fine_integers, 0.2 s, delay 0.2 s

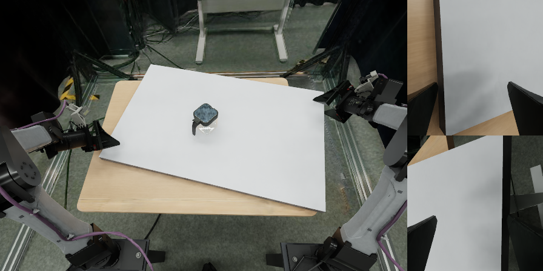R 524 -421 54, 78 34 -53, -17 -69 -70, 87. L 366 397 41, 56 -56 -61, -21 -80 56, 87. Camera 1 -2 724, 50 6 -86, 2 -100 -5
52430,-42072,5427,-22213,6350,-9825,8700,36634,39701,4148,23635,-174,8341,8700

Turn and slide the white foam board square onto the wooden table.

55738,-38091,6716,-21401,4266,-9340,8700,30156,35147,4572,22939,1424,6926,8700
